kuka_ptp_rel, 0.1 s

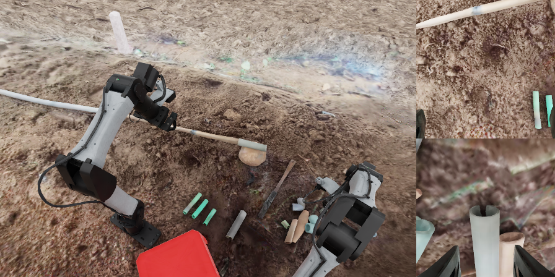R joints -10 128 105 -66 -3 -72, 431 -327 411, 2 6 -100, 89 -46 -1, 44. L joints 13 77 96 -82 5 11, 278 313 670, 45 1 -89, 2 -100 -1, 98. Camera -143 -142 1254, 56 35 -75, 53 -85 0

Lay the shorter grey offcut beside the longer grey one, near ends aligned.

R: PTP_REL {A1 -0.08, A2 0.54, A3 -0.51, A4 0.68, A5 -0.20, A6 -0.06}
R: GRIP(45.3)
L: GRIP(98.2)
